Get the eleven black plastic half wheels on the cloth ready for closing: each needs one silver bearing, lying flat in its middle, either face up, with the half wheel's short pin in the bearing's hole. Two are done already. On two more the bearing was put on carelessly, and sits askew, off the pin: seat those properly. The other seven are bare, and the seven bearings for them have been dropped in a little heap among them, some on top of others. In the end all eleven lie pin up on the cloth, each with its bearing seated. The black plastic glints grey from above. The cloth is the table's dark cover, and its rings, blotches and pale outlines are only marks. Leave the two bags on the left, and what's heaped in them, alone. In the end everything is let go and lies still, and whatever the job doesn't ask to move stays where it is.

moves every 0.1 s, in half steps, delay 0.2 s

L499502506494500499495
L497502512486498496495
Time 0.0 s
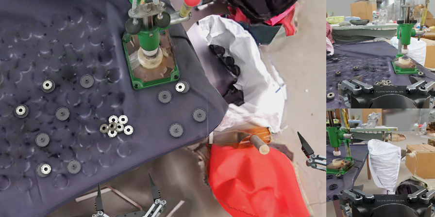C577 R581774311457529586590500545103e647748162 L477771280480527594598503520103e513751123

L496498526478496493487e441528538
L498498534472496492489e425538559
L500496538471500494483
L499496539472498492488
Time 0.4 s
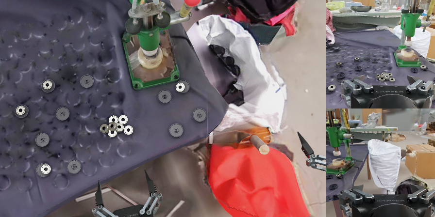C577 R581774311457529586590500545103e647748162 L476774283479544588597502522091e502753129

L497504538470500495483
L498520534464500494489e258416634
L490526534460498496484e309418649
L484524537460498496489e361426654
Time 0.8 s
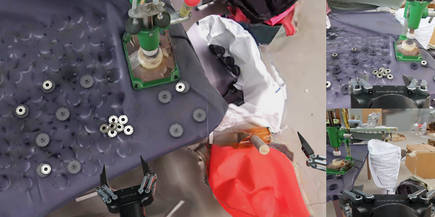C577 R581774311457529586590500545103e647748162 L477776290483561577597497524072e469749148

L482520540464498497483e406436642
L480514544469496497488
L486520541470496495483
L487520539473496495488e465446605
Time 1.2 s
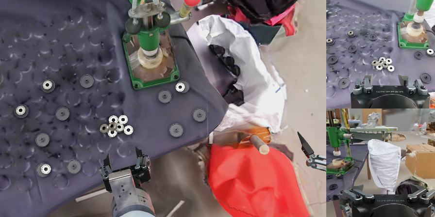C577 R581774311457529586590500545103e647748162 L476782295485581557596499527053e446736173

L487512528482498498493e471450569
L483508523487498499489
L492516516483498497490
L494514517485498498493e490466550
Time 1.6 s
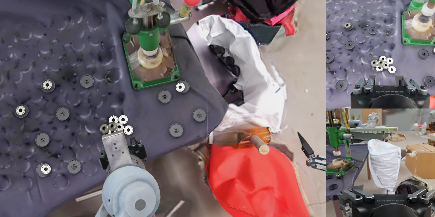C577 R581774311457529586590500545103e647748162 L474786301488589543596500529040e441728190

L492510516489498498500e488464542
L493508512491498499500
L492508509489498498495
L498510511490498496495e496472533
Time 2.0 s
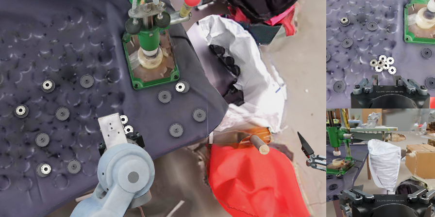C577 R581774311457529586590500545103e647748162 L473788303489593535595500530033e439723198

L493510512491498499500
L495506508493500500500
L499502506e496480514
Le494482506
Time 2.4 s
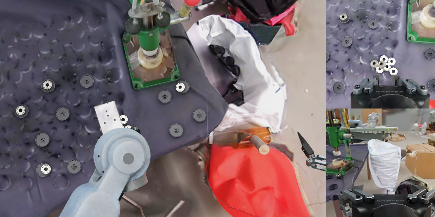C577 R581774311457529586590500545103e647748162 L474790305491595528595500531028e439719203

L496500500
hold
hold
hold
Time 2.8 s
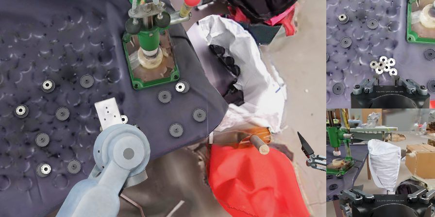C577 R581774311457529586590500545103e647748162 L473790305490595528595501532028e439718206

L507504507500492500500
L515508514500486500500
L525512516501484498500e508488536
L519512514500482500500e504478535
L510508511499486502500
L509510508500488500500
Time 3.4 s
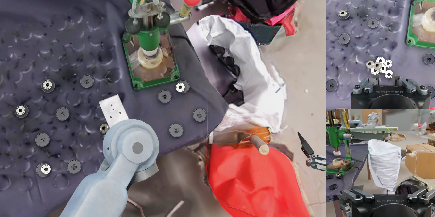C577 R581774311457529586590500545103e647748162 L477793308487595527590500543028e440717210

L504514505500488500500e500482519
L505516503500488500500e499474521
L501510503499490502500
L503510502500492500500
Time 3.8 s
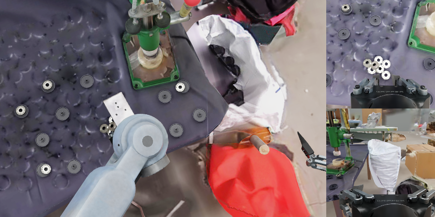C577 R581774311457529586590500545103e647748162 L477795309485595526586500551028e441716213

L502512501500494500500
L500508500e499486509
L503504499e497484508
L499498502
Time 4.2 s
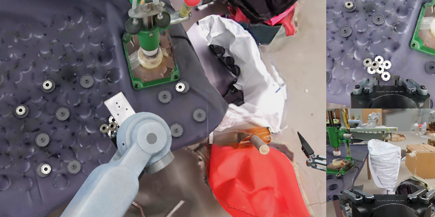C577 R581774311457529586590500545103e647748162 L478797309484596525584500554028e441714215

hold
hold
L499504502
L499510502
L497514501
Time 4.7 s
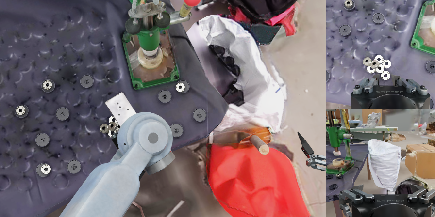C577 R581774311457529586590500545103e647748162 L478797309484596525584500554028e441713216

L501516498e499488506
L503512499e497482508
L500506500
hold
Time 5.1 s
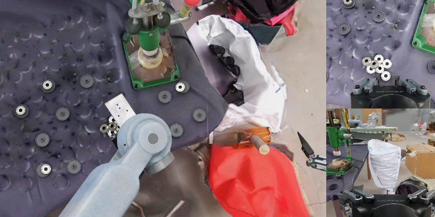C577 R581774311457529586590500545103e647748162 L478800309484596525584500554028e441712216

hold
L502502501500500500489
L502502501500500500489e500490504
L500500500500500500492e498488503
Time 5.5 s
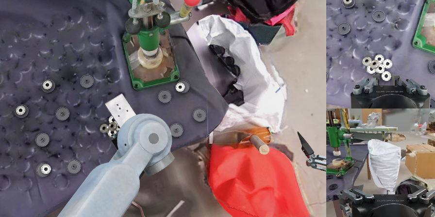C577 R581774311457529586590500545103e647748162 L478800309484596525584500555025e441711217

hold
hold
hold
L500490500500500500506
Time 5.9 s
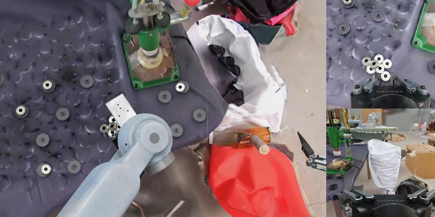C577 R581774311457529586590500545103e647748162 L478800309484596525584500554021e441710217

L500478500
L493462496
L486452491
L463466479
L449484468e470466453
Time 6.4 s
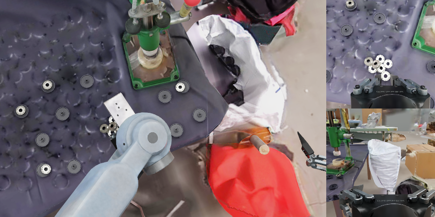C577 R581774311457529586590500545103e647748162 L475793307484596525584500555021e438706214

L451496465e474468458
L453496466
L449498461
L451500465
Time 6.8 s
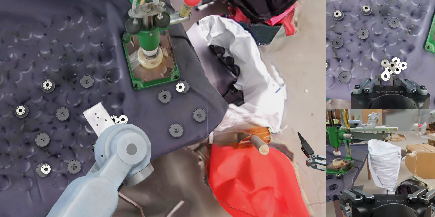C577 R581774311457529586590500545103e647748162 L467792302484596525584500554021e434702207

L454500464
L452502463
L450502464
L464506470
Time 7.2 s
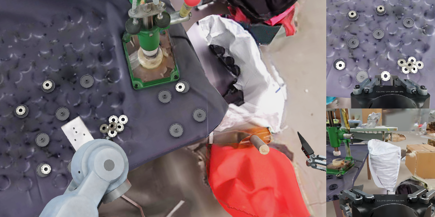C577 R581774311457529586590500545103e647748162 L454792294484595525584500555021e430699196

L473508476
L478508479
L483506482
L490504489
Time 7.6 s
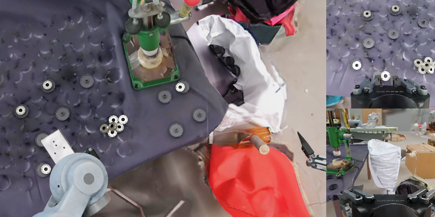C577 R581774311457529586590500545103e647748162 L448793289484595525584500555021e429697190

L494510491
L496514495
L495516492
L494514494
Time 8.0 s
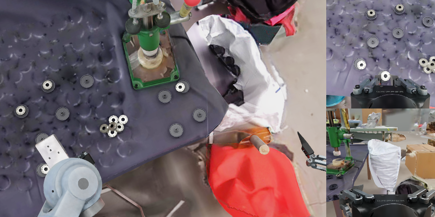C577 R581774311457529586590500545103e647748162 L447794288484595525584500554021e429697188

L496514495
L498514496e500490504
L499510497e500490504
hold
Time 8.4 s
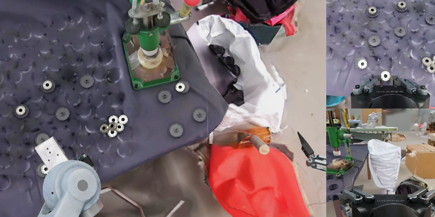C577 R581774311457529586590500545103e647748162 L447797287484596525584500554021e429697188

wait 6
L502502501
L501504503
L502504501
L500504500
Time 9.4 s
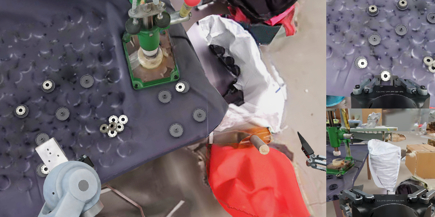C577 R581774311457529586590500545103e647748162 L447797288484596525584500554021e429696189

L498504499
L499506497
L499506497
L499506497
L500504500
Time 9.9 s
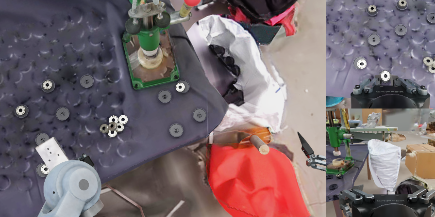C577 R581774311457529586590500545103e647748162 L447798288484595525584500555021e429696189

L501504498
L499504497e500490504
L499504497e498490503
hold
hold
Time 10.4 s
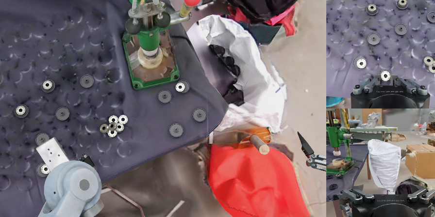C577 R581774311457529586590500545103e647748162 L447798288484595525584500554021e429696190

hold
L500500500500500500514
L500500500500500500507
L500500500
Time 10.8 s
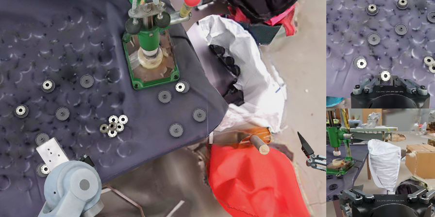C577 R581774311457529586590500545103e647748162 L447798288484596525584500554024e429696190

hold
hold
hold
L500488500
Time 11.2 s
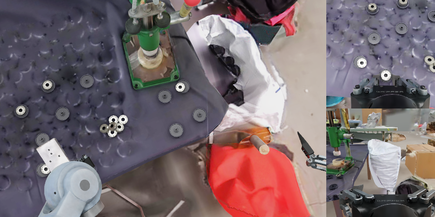C577 R581774311457529586590500545103e647748162 L447799288484595525584500554028e429695190

L500478500
L510468514497488493500
L522464525493476489500
L532474551493476489500
L540488561493478489500
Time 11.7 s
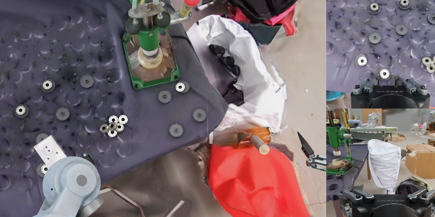C577 R581774311457529586590500545103e647748162 L450793290487597519577498563028e430695195

L531496545495484492500
L529496544497482493500
L532500546494480491500
L535498546495484492500e525528551
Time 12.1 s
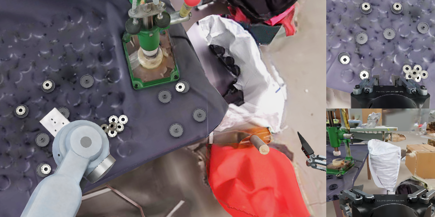C577 R581774311457529586590500545103e647748162 L457792298491599514569496573028e433697206

L522498537497484493500e522530537
L522504528496484491500
L520504524495486492500
L513500520496488495500
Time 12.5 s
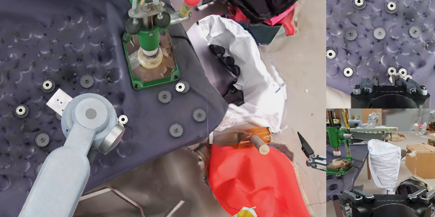C577 R581774311457529586590500545103e647748162 L464792307496599510559494581028e437701215

L509500513498492496500
L505502510496490495500e512524510
L506502509494486494500e516530512
L512506510495486492500
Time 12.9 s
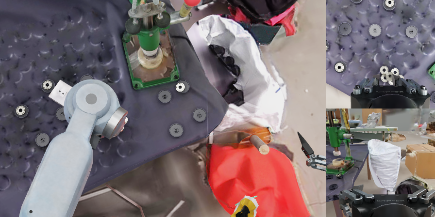C577 R581774311457529586590500545103e647748162 L466792309498600507554495584028e440703219

L509506508495488492500
L506508506497490493500
L503512502498492496500e511526502
L503510499e508524498
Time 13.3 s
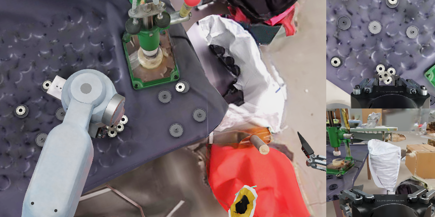C577 R581774311457529586590500545103e647748162 L468793311503600504546495589028e442707222

L506506499
hold
hold
hold
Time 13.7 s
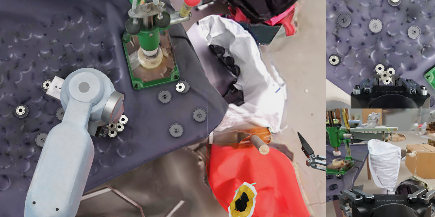C577 R581774311457529586590500545103e647748162 L468794311503600504544495590028e443709222

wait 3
L501508498
L503514499
L504516498
L504516498
L501512498e507522497
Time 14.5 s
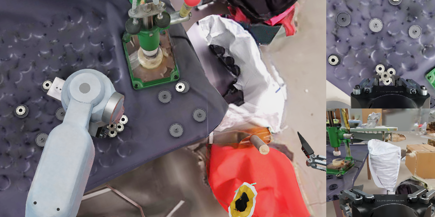C577 R581774311457529586590500545103e647748162 L468796311503600504544495590028e444711222

L503508499e507522497
L506504499
hold
hold
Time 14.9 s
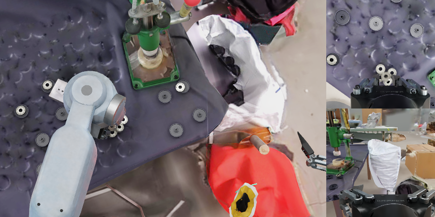C577 R581774311457529586590500545103e647748162 L469798311503600504544495590028e444713221

hold
hold
L500500500500500500489
L500500500500500500489
L500500500500500500492
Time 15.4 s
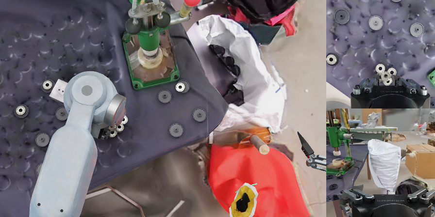C577 R581774311457529586590500545103e647748162 L469798311503600504544495590025e444713221

hold
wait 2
L499488502502502501506
L496478502
L514474516507508511500
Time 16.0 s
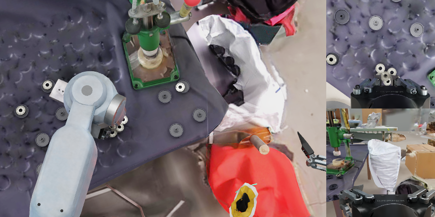C577 R581774311457529586590500545103e647748162 L469797310503600504545495589021e444713222

L534476528513514520500
L563488535512518519500
L570496535509516515500
L569498536509514513500
